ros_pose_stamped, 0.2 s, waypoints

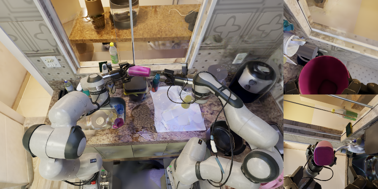R 489 -171 672, 43 88 -18, 9 -24 -97, 89. L 565 -22 654, 38 -92 -10, 31 3 95, 77. Camera -153 -37 1456, 54 -2 -84, -6 -100 -1
right_pose: {position: {x: 0.4890, y: -0.1705, z: 0.6718}, orientation: {x: -0.762, y: 0.104, z: -0.203, w: 0.606}}
right_gripper: {position: 0.0892}
left_pose: {position: {x: 0.5651, y: -0.0219, z: 0.6540}, orientation: {x: 0.697, y: 0.254, z: 0.032, w: 0.669}}
left_gripper: {position: 0.0767}

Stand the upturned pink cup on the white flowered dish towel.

right_pose: {position: {x: 0.4931, y: -0.1716, z: 0.6786}, orientation: {x: -0.752, y: 0.101, z: -0.209, w: 0.617}}
left_pose: {position: {x: 0.5598, y: -0.0262, z: 0.6558}, orientation: {x: 0.691, y: 0.255, z: 0.028, w: 0.676}}
left_gripper: {position: 0.0367}
